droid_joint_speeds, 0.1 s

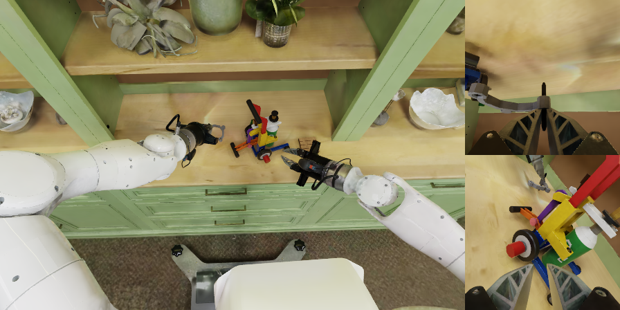R joints -81 -24 54 -105 15 -2 18, 499 -148 74, 65 62 -44, 73 -36 58, 18. L joints -16 -53 55 -92 66 11 -9, 623 113 87, 72 -40 -57, 47 88 -3, 5. Camera 85 53 809, 50 -2 -87, -5 -100 0

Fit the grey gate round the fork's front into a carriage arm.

[0.01, -0.05, -0.15, -0.14, -0.73, -0.08, -0.27, 0.79, 0.20, 0.38, 0.00, -0.36, 0.05, 0.63, 0.20, 1.00]
